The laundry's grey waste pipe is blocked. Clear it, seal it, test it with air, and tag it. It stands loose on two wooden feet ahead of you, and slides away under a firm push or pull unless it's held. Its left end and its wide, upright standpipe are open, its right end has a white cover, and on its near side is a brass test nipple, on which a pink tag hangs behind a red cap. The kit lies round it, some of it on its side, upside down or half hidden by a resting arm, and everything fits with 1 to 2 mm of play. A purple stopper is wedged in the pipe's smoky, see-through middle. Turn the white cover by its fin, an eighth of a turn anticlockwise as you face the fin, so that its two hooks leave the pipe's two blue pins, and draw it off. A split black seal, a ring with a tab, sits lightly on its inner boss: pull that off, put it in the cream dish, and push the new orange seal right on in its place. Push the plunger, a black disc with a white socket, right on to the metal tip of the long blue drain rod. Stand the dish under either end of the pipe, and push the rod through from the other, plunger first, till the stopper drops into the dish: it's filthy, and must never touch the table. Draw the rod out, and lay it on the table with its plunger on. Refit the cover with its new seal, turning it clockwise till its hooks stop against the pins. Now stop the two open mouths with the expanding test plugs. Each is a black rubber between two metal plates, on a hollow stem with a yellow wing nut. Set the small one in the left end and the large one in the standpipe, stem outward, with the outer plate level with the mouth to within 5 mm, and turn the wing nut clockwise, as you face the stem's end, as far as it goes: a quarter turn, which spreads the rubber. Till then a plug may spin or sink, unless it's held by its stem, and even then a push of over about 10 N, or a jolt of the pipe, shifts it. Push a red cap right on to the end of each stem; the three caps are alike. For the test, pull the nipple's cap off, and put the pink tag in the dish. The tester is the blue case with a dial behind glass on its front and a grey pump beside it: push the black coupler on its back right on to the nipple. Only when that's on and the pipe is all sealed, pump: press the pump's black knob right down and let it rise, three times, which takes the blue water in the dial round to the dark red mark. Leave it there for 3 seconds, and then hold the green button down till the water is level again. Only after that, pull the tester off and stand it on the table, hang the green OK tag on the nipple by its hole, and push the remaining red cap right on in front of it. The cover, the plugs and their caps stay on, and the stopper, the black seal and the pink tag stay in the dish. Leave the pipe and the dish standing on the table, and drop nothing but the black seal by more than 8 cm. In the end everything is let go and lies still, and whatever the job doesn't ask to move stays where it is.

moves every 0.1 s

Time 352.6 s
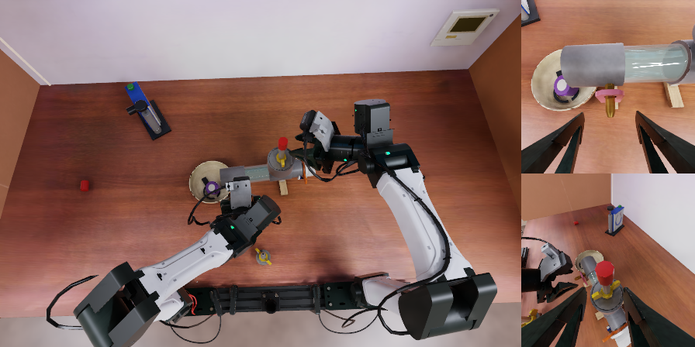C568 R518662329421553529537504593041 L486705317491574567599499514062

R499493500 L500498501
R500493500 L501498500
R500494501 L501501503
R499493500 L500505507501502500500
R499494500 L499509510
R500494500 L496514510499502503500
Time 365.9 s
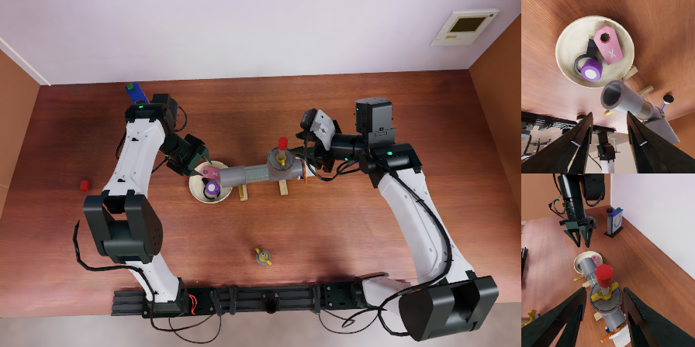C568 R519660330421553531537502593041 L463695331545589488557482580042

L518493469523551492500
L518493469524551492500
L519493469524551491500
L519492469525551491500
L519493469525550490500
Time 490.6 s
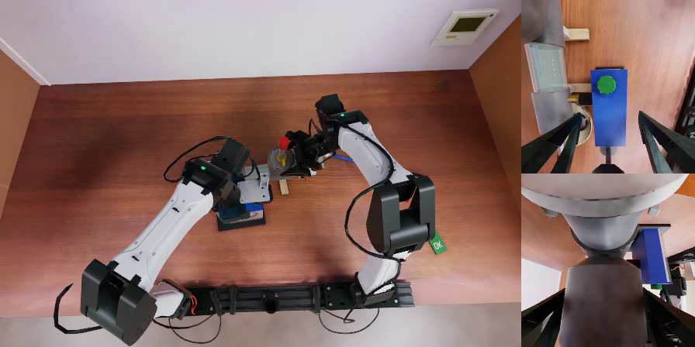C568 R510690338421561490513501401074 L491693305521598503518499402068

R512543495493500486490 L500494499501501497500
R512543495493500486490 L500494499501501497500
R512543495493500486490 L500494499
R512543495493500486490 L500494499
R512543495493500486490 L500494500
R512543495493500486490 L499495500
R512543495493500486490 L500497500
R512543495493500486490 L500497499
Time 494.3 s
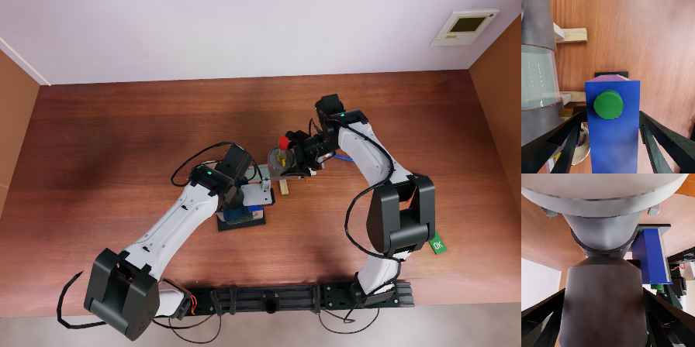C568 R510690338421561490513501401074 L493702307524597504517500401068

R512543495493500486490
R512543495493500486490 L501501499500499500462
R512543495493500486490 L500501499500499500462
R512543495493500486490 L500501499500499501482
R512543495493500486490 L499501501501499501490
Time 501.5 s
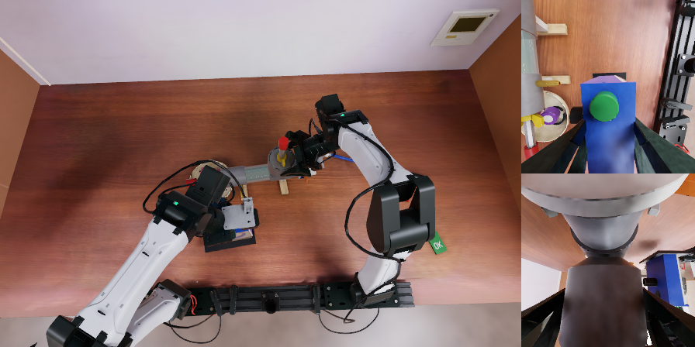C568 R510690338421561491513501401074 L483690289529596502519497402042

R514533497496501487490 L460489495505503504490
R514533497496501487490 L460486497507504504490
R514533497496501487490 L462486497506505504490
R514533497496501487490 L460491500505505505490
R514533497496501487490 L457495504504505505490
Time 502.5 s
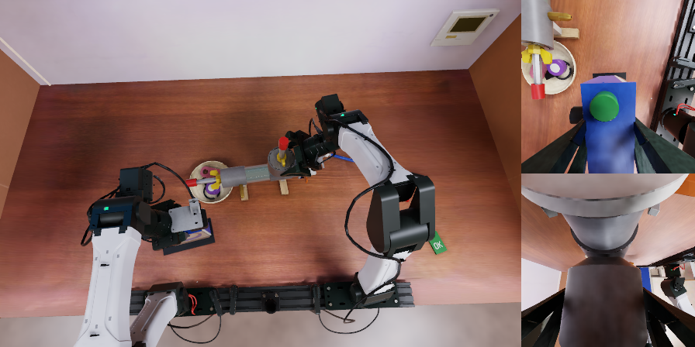C568 R510690338421561491513501401074 L455688290528596507526500403042

R514533497496501487490 L461518515499503505490
R514533497496501487490 L462518514498502505490
R514533497496501487490 L466517512498502505490
R514533497496501487490 L470514509498502505490
R514533497496501487490 L472513508499502505490
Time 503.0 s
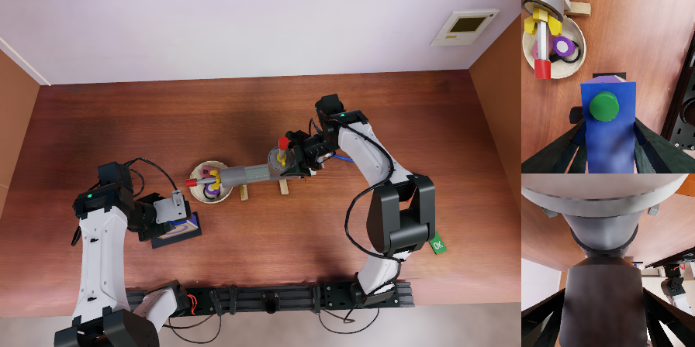C568 R510690338421561491513501401074 L444694295528596507529499404042

R514533497496501487490 L476510506499502505490
R514533497496501487490 L478508505498502505490
R514532497496501487490 L480507504498502505490
R514533497496501487490 L480506505498501505490
R514533497496501487490 L480504506499501505490
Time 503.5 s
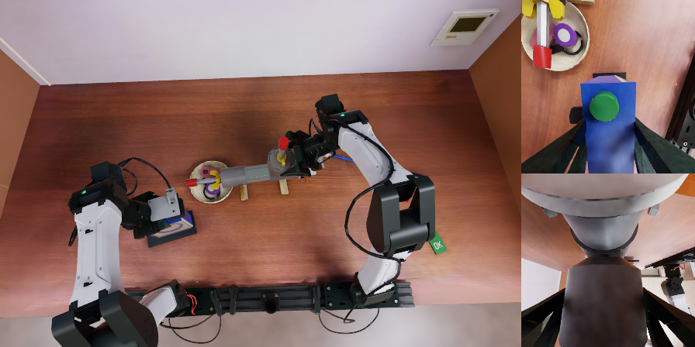C568 R510690338421561491513501401074 L440697297528596507530498405042

R514533497496501487490 L481503505499501505490
R514533497496501487490 L480503507500501506490
R514533497496501487490 L479502508500501506490
R514533497496501487490 L482501506500501506490
R514533497496501487490 L484500505500501506490
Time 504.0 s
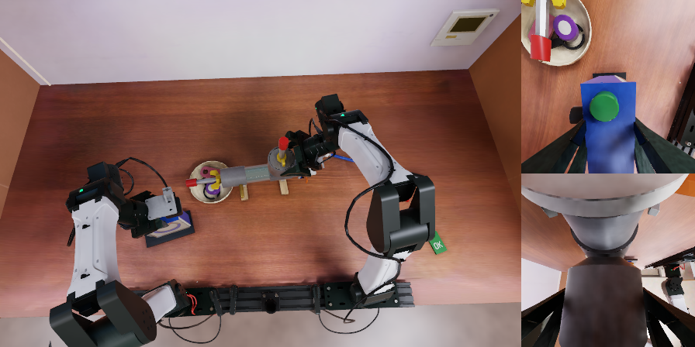C568 R510690338421561491513501401074 L438699298528596506531497405042

R514533497496501487490 L485498505500502506490
R514533497496501487490 L485498504500502506490
R514533497496501487490 L485498504500502506490
R514533497496501487490 L485498504500502506490
R514533497496501487490 L486498504500502506490
R514533497496501487490 L486498504500501506490
R511524500497501489490 L481502502498502508490
R508515503499501492490 L476506500496503509490
R504507505501500495490 L477509501496503509490
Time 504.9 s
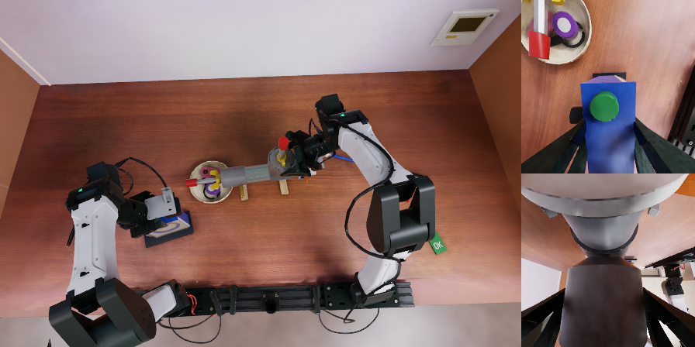C568 R510690338421561491513501401074 L437700298528596505531496405042

R501499507503500499490 L479511501497503509490
R503497508504501499518 L482510501499502508490
R506495508504501498518 L485512498498502507490
R511491508504500498512 L487512494496502506540
R516486508505499499500 L489511492494502505540
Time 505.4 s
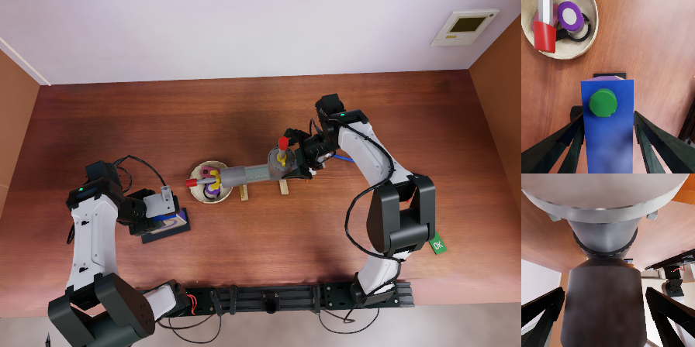C568 R511690338422562491513501401090 L435701300525596508531500405069

R526485510507497498500 L490505494496502505525
R535488511508494496500 L491500496498502505500
R548493508513487491500 L492495495498502504500
R556501506518479487500 L492491495498502503500
R566508501522472482500 L491484496498501503500
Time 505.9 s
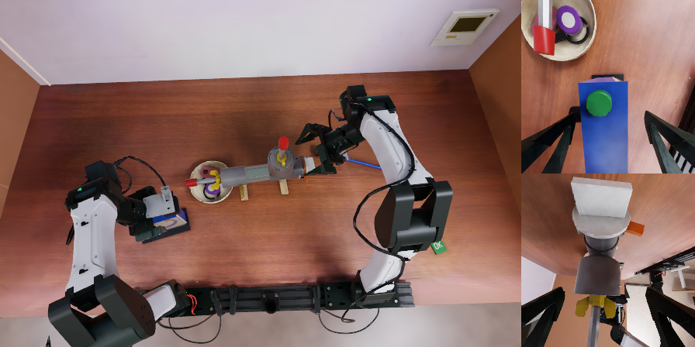C568 R527684337429570488524507403090 L436699299527596507531499405082

R573511498523467479500 L488479498499501504500
R577516493522464478500 L487479498500501504500
R579521491521463477500 L486482498500502505500
R579519489519462477500 L486489498499502505500
R579515485518462477500 L487493498499502506500
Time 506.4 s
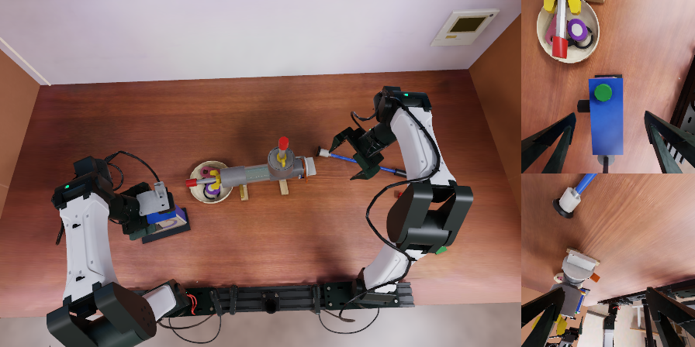C568 R554690332455588484561518423090 L435692300528596509532500405082

R577512481516461479500 L488497497498502505500
R576510479515460481500 L488499496498502505500
R574516472506458485470 L488499497498502505500
R572521464498458488470 L489500497498502505500
R570524458491457490485 L489500497498502505500
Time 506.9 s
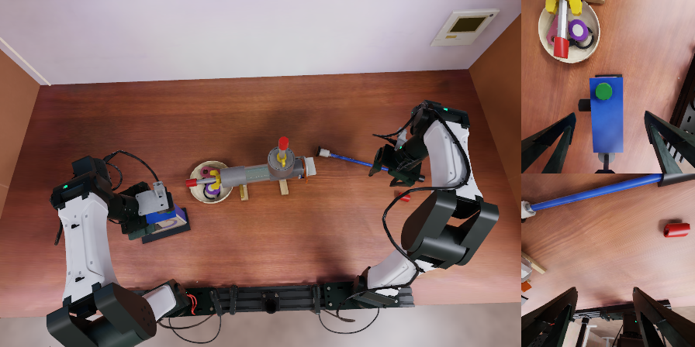C568 R582695320478596481590513459061 L435692300528596509532500405082

R569525456488457491500 L489500497498502505500
R568525455485457493500 L489500497498502506500
R567526453482457494500 L489500497498502506500
R566527453481457495500 L489500497498502506500
R565527453480457496500 L489500497498502506500
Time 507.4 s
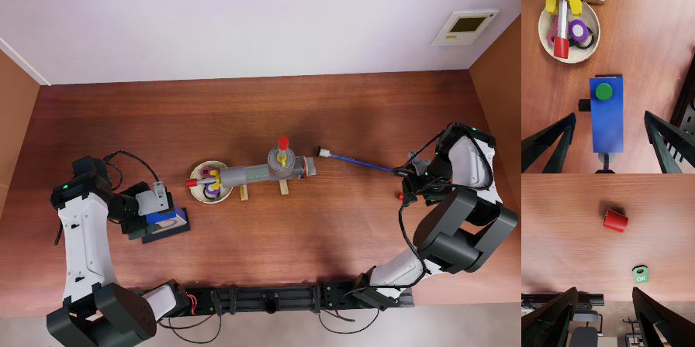C568 R607703302500593463600501503061 L435692300528596509531500405082

R559527455482462497500 L489500497498502506500
R552528456483467498500 L489500496497501505500
R537527463486478499500 L491501496497501504500
R524526469489486500500 L493502497498501503500
R513521479492492501500 L495503498498501502500
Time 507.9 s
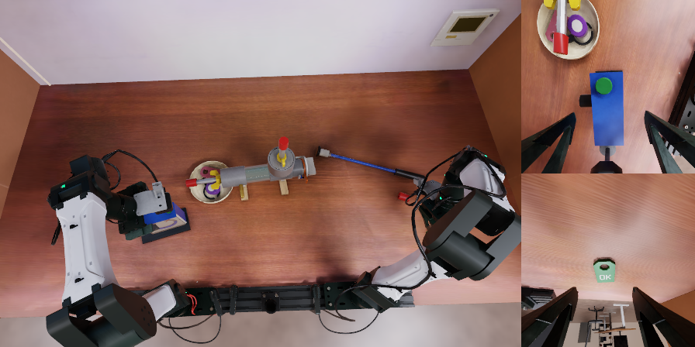C568 R624713289517589457595497531061 L433691299525596508530500405082

R506516484493496502500 L495503498
R503511489494498502500 L495503498
R502509490494499502500 L495503498
R502509491494499502500 L496503498
R502509491495499502500 L496503498
R502509492495499502500 L496503498
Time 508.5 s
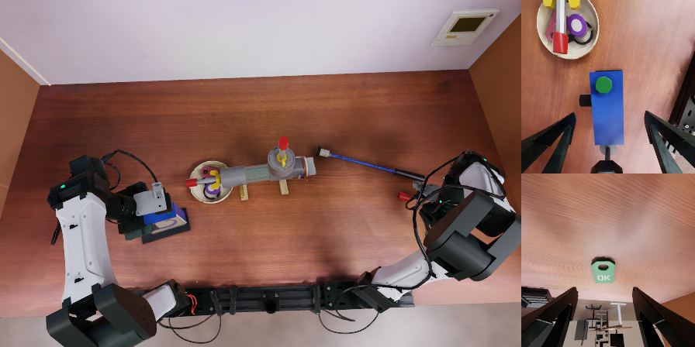C568 R625714288518588456594498534061 L433691299525597508530501405082

R502509491495499502500 L496503498
R502509491495500502500 L496503499
R502509491495500502500 L497502499
R502508491495500502500 L498502499
R502509492495500502500 L498502499
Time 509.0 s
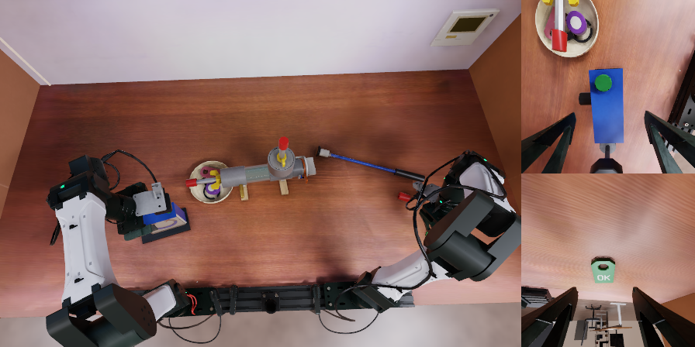C568 R625714288518588456594498534061 L432691299524597508530500405082

R502509492495500501500 L498502499
R502509492495500501500 L499502499
R502508492495500502500 L499502500
R501508492495500502500 L499502500
R502509492495500502500 L499502500
R502509493496500501500 L499502500
R502509493496500501500 L499502500
R501508492495500502500 L499502500
R501508492495500502500 L500502499
R502508493495500501500
R502508493496500501500
R502508493496500501500
R502508492495499502500
R501508492495500502500
R502508492495500502500
R502508493496500501500
R502508493496500501500
R502508492495500502500
R501508492495500502500
R502508493496500501500
R502508493496500501500
R501508492495500502500
R501508492495500502500
R502508493496500502500
R502508493496500501500
R502508493496500501500
R502508492495500502500
R501508492495500502500
R502508493496500502500
R502508493496500501500
R502508493496500501500
R501508492495500502500
R501508491495500502500
R502508492495500502500
R502508492496500501500
R502509493496500501500
R501508492495500502500
R502508492495500502500
R502508493496500501500
R503508493496500501500
R502508492495500502500
R502508492495500502500
R502508493496500501500
R502508493496500501500
R502508492495500502500
R502508492495500502500
R502508493496500501500
R502508493496500501500
R502508492495500502500
R502508492495500502500
R502508493496500501500
R502508493496500501500
R502508492495500502500
R502507492495500502500
R502508493496500501500
R503508494496500501500
R502508493496500501500
R502507492495500502500
R502515486493500503500
R503522482492500503500
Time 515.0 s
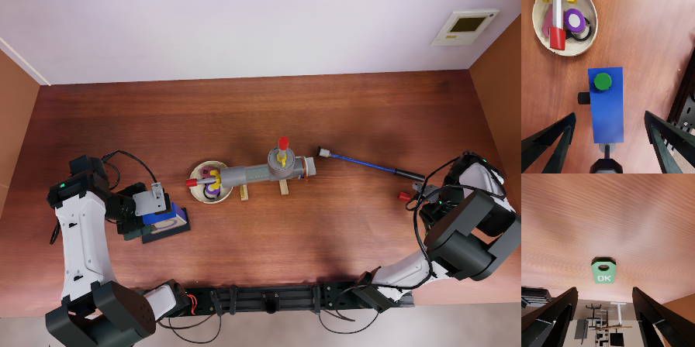C568 R625715287517588455594498533061 L432692299524597507530499405082

R502522481492500503500
R502521481492499503500
R503520483494499502500
R503520483494499502500
R501516484493500503500
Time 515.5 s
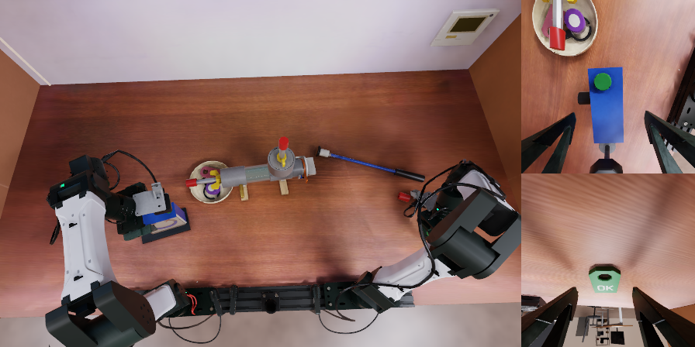C568 R626721284517587453594500533061 L432692299524597507530499405082

R501515486494500503500
R501515487495500503500
R501515486495500503500
R499516488495500503500
R497516490496500504500
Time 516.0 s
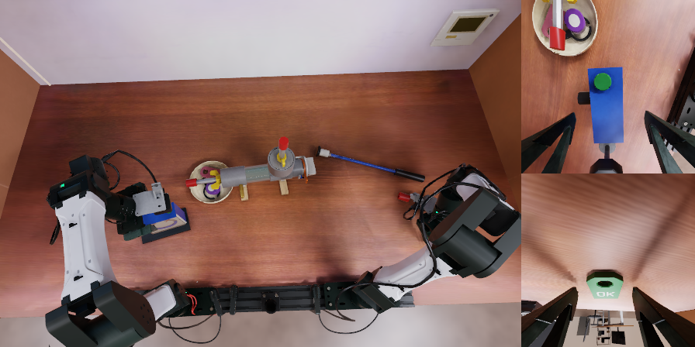C568 R626723282516587453595500532061 L432692299524597507530499405082

R497515491496500504500
R497513491496500504500
R497512491496500504500
R497511491496500504500
R498511491496500504500
R498511491496500504500
R498511491496500504500
R497511492496500504500
R498511491496500504500
R498510492496500503500
R497510492496500503500
R497510492496500504500
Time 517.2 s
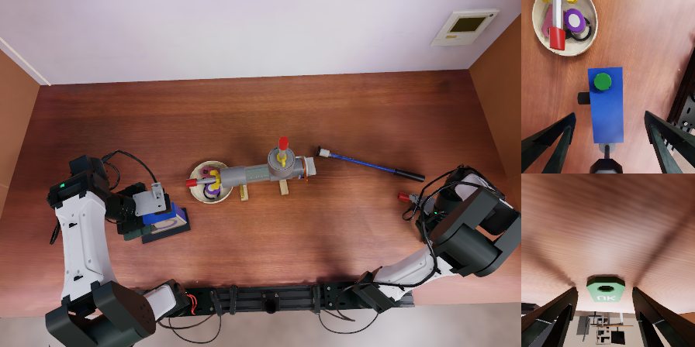C568 R626724282516587453595501533061 L432692299524597507530499405082

R497510492496500503467
R498510492496500503467
R497510492497500504485
R496510493497500504493
R495510492497500504493
R495510492497501504493
R495510492497501504490
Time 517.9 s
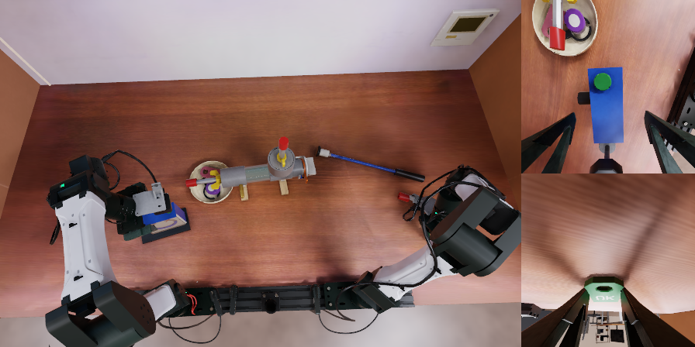C568 R627724282517586452594500533035 L432692299524597507530499405082

R495510492497501504490
R495510492497501504490
R495510492497501504490
R495510492497501504490
R495510492497501504490
R495510492497501504490
R495510492497501504490
R499504494497500502490 L507497506497492497500
R503498497497499500490 L514495512493485494500
R503490500499499499490 L524482524491477492500
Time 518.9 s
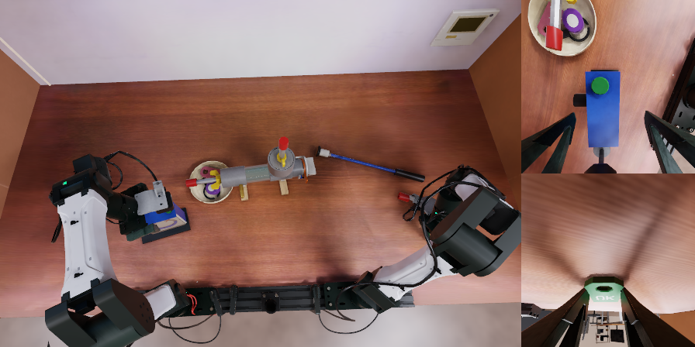C568 R627724282517586452594500533035 L434692299526597502536492407082

R503483504501500498490 L531467538492471491500
R492477504503501500490 L536456547493467491500
R484472507506503501490 L539453549493465491500
R470466518513504502490 L542458547489463490509
R457465526517505503490 L545463545487461489509
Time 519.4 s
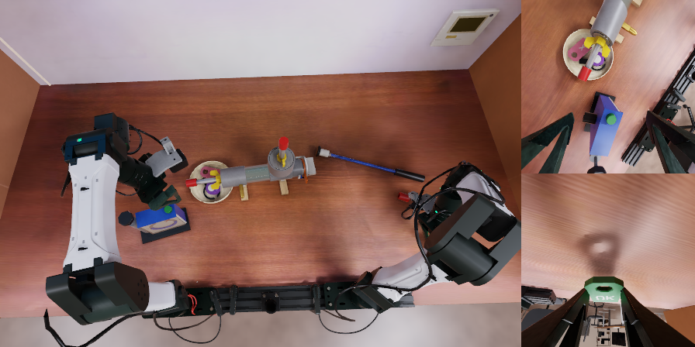C568 R620716283514588455595502532035 L448676314534594500564477426088

R448465529519506503490 L549473541482458487505
R442467528519507505490 L554481539478456486500
R440468527519508505490 L557486537474454485500
R440468526519508506490 L559489537472454484500
R437473523519509507490 L559489535471454484500
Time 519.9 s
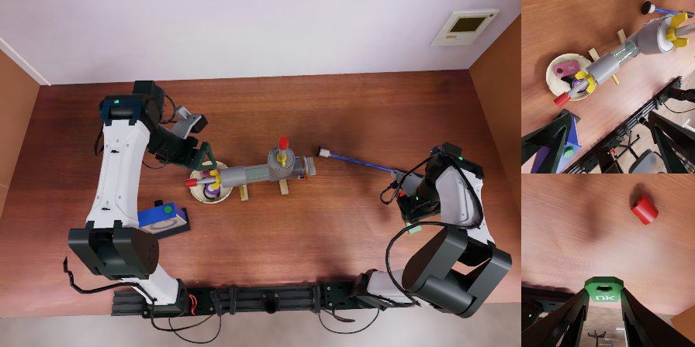C568 R599703295510597479595497531035 L468672329548587494584452475091

R436478520520510507490 L559489534471455484500
R432489512520511508490 L558488533471456485500
R430497506521512508490 L557488533471457485500
R430504502521513508490 L555490533472459486500
R432506499521514507490 L553492531472461487500
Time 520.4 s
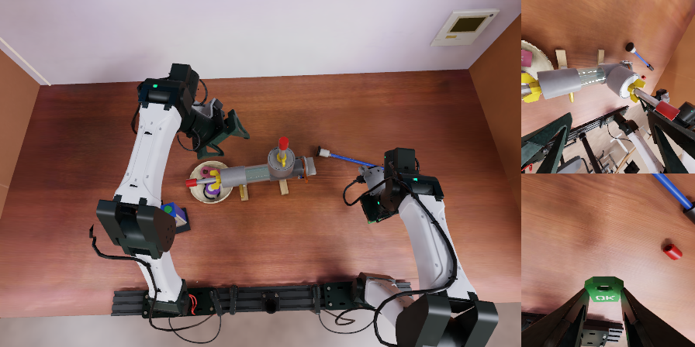C568 R571701300504600509596494526035 L488671341564577495573441534091

R434507499522515507490 L547499522470465490500
R437507500522516507490 L543505514468469493500
R440509501522516506490 L536513504464473496500
R444510502522517505490 L533520498461476498500
R445509502523516504490 L529523495462479499500
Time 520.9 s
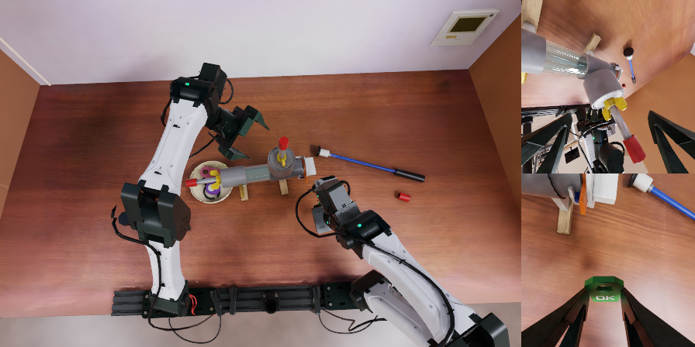C568 R539706302494591541597496523035 L501678342569571487552464578091

R446506504525515505490 L527523493463481499500
R445504506526514505490 L524519495469485499500
R444501507527514505490 L521516496474487499500
R444502507527513505504 L518512498482491499500
R444500507527511505500 L515509498486494499500
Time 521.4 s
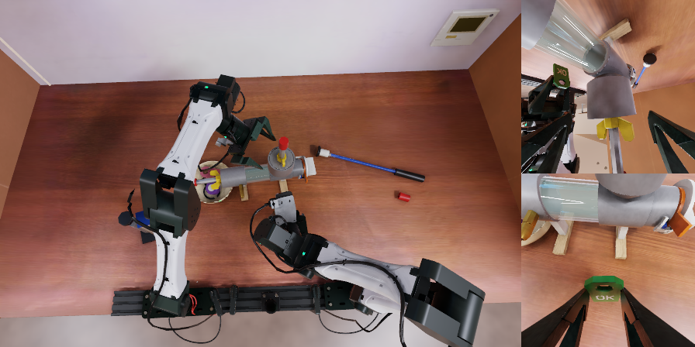C568 R509711303489573567598497520035 L507687338571566474538495592091

R442496508526509506490 L512506499491496498500
R438493509525507506490 L510505500493498498500
R449494512519505505490 L509503501496499498500
R461496515514503504504 L509503501497499499500
R479493518510504503500 L508502502
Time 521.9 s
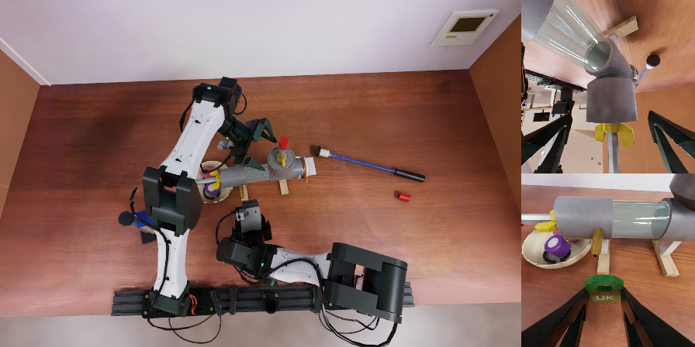C568 R487714306485556582598501518035 L508688337572564473535500594091

R489492517507504501490 L508502502
R496492514505503500490 L508502502
R497492511504503500490 L508502502
R498493509503503500504 L508502502
R497494507503503500500 L507502502
